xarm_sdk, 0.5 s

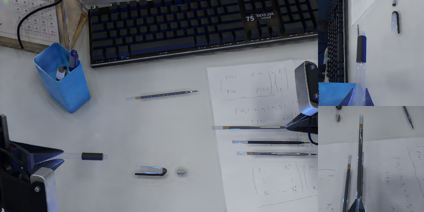R 355 -171 56, 3 76 -65, 100 -4 0, 1. L 286 188 98, 56 -68 -47, -62 3 -79, 10. Camera -5 0 715, 52 5 -85, 1 -100 -6
right.set_servo_cartesian([354.7, -170.7, 56.1, -179.7, -49.4, 87.4])
right.set_gripper_position(10)
left.set_servo_cartesian([286.4, 187.6, 98.0, -120.8, -23.7, -126.8])
left.set_gripper_position(95)

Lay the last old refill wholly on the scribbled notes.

right.set_servo_cartesian([374.7, -205.8, 22.4, -179.1, -48.8, 86.1])
right.set_gripper_position(0)
left.set_servo_cartesian([286.5, 187.6, 98.0, -120.8, -23.6, -126.8])
left.set_gripper_position(0)
